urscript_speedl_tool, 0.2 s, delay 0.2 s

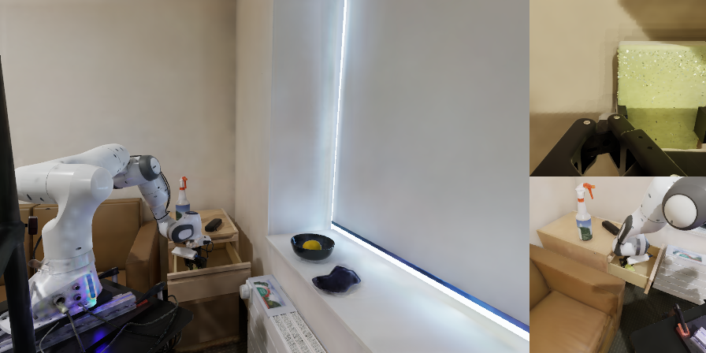R -357 719 1315, 3 100 6, -89 0 45, 58. Camera 542, 0 14 99, 100 -2 0

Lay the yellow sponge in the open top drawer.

speedl(in_tool([-0.001, 0.001, 0.000, 0.02, -0.03, 0.00]), a=5)
rq_move(30)
